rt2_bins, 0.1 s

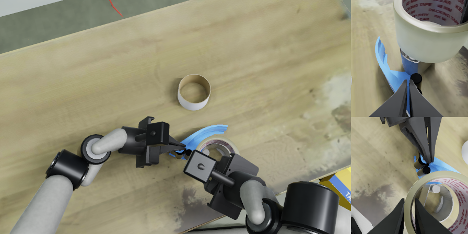R 329 76 119, 36 41 -84, 86 -50 12, 12. L 402 123 64, -8 -91 -40, -99 10 -4, 3. Camera 252 166 726, 32 -5 -95, -7 -100 4

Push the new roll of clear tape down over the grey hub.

0 130 127 127 127 126 128 255 128 128 128 128 128 128 248
